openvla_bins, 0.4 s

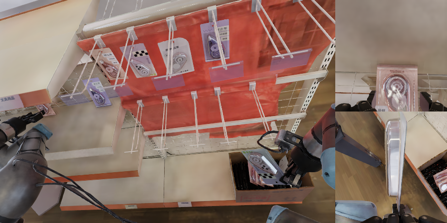R 358 207 605, -4 69 72, 56 -58 59, 3. L -655 9 996, 13 -41 90, -96 16 21, 69. Camera 1478, -26 -58 -78

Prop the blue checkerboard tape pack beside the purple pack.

97 118 113 121 157 177 1 128 128 128 128 128 128 203
